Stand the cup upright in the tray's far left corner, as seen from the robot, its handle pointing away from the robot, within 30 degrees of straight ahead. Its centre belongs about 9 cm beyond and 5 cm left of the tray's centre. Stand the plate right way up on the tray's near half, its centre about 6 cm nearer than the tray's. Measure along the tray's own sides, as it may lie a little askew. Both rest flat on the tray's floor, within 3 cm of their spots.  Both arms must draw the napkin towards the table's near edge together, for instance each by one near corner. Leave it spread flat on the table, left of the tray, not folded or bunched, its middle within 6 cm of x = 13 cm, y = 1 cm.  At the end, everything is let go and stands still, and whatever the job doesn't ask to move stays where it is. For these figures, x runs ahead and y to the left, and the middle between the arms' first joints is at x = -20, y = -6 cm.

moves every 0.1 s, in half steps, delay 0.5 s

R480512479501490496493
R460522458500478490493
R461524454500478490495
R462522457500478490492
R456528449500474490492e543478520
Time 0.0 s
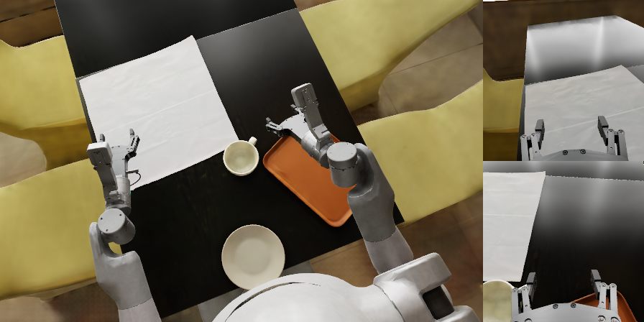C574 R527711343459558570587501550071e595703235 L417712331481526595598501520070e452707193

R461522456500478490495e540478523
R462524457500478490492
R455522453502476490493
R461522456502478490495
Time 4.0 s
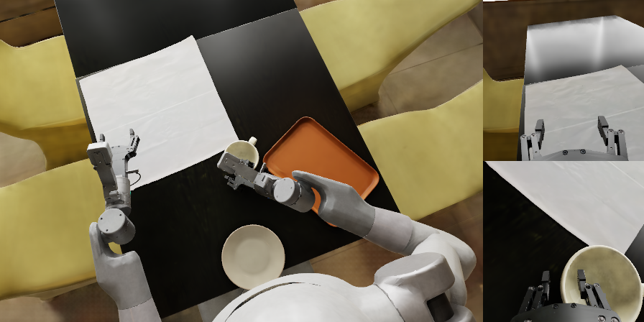C574 R493739311442571540541482590030e607694256 L417712331481526595598501520070e452707193

R498456500
R498414500
R492426507
R494468507
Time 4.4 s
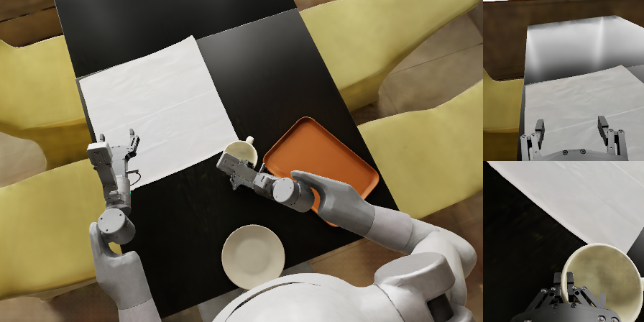C574 R493739311442571540540483590007e607693257 L417712331481526595598501520070e452707193

R498496500
R498496502
R498496502
R498496500
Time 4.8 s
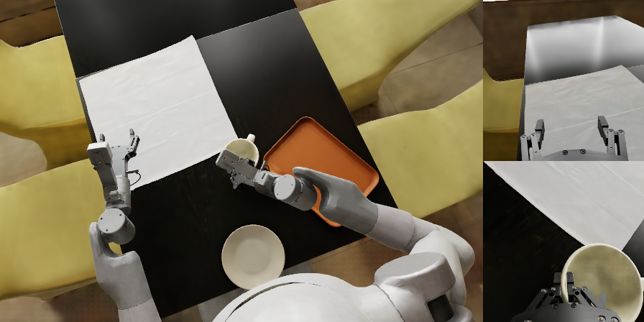C574 R493731311443572539540483590007e606693258 L417712331481526595598501520070e452707193

R498496500
R498496500
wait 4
R531500501500486500494
R560500499500472500494
R559504511503480497494
R556504506502480498494
R566502500500472500494
R564510508501482494494
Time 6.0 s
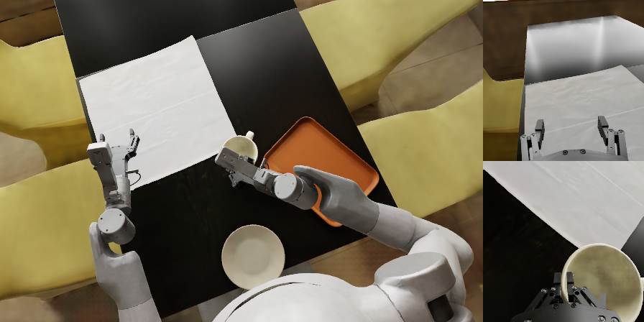C574 R493728310441571538538484591007e608692259 L417712331481526595598501520070e452707193

R560510507501480496494
R566508498500470498494
R563512510501482494494
R560510505499482496494
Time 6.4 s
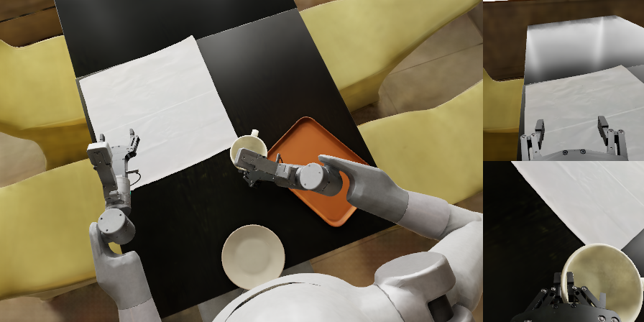C574 R503727310433569526521483596007e621677262 L417712331481526595598501520070e452707193

R568506499498472500494
R562508508501482496494
R560512507501482496494
R560510499500474498494
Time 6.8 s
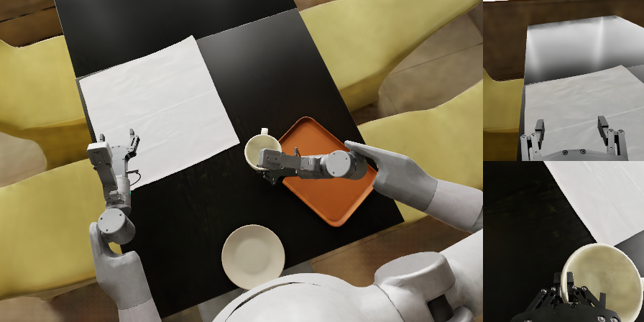C574 R515728310430570515504482598007e630663263 L417712331481526595598501520070e452707193

R559514509501482496494
R539522507500490498494
R526530504500492498494
R519532498498494498494
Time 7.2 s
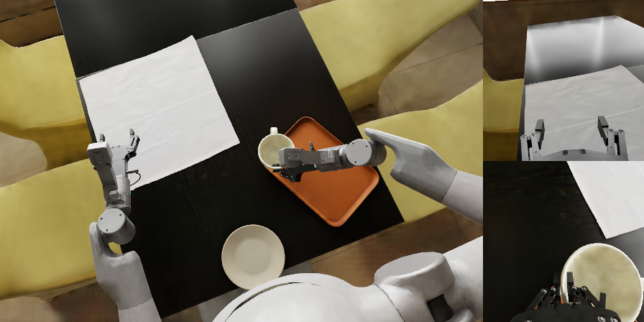C574 R525728310429570503487483598007e634654263 L417712331481526595598501520070e452707193

R513524499
R512520501498498500494
R511518498
R510518500498496500494
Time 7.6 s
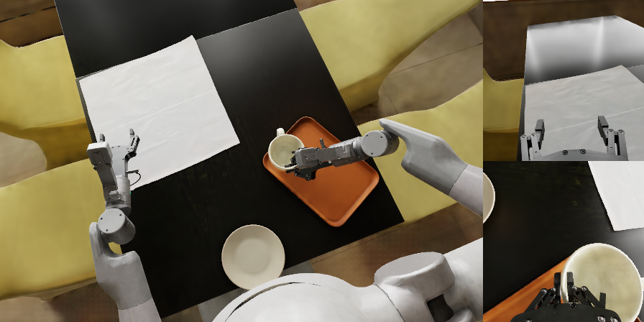C574 R533730310429571495476482595007e634651263 L417712331481526595598501520070e452707193

R510518500
R510518500
R509512498500498500494
R505508497500498500523
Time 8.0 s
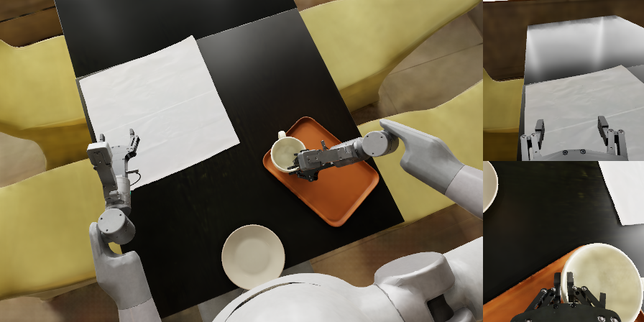C574 R536735310430571493472482594007e634653263 L417712331481526595598501520070e452707193

R505506497498500500523
R505506497498500498519
R507506497
R505506497
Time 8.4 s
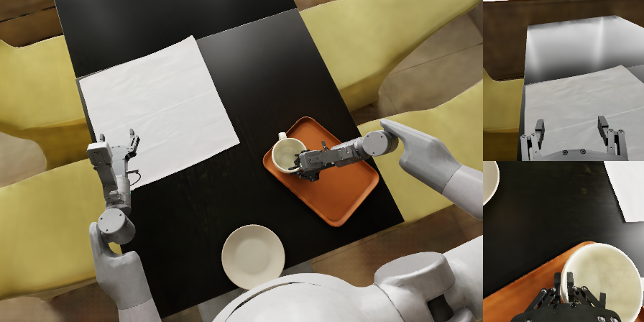C574 R537738310430571491470482594007e633655263 L417712331481526595598501520070e452707193

R505506497
R504504499
R502502500
R502502500
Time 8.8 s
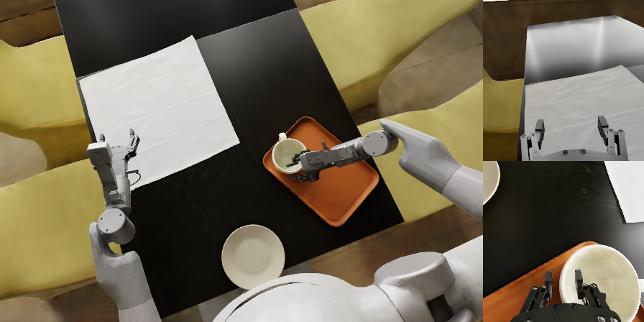C574 R537738310430571491470482594029e633655263 L417712331481526595598501520070e452707193

hold
hold
hold
hold
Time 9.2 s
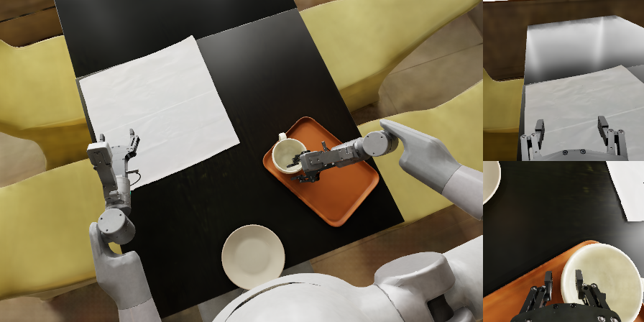C574 R537738310430571491470483594030e633654263 L417712331481526595598501520070e452707193

R499458496496502499500
R497414493494504499500
R498428483487510495500
R496466470475516492500
R492490461471518492500
R492498463471518492500
R492502461471518493500
R492504461471520493500
R493508459471520492500
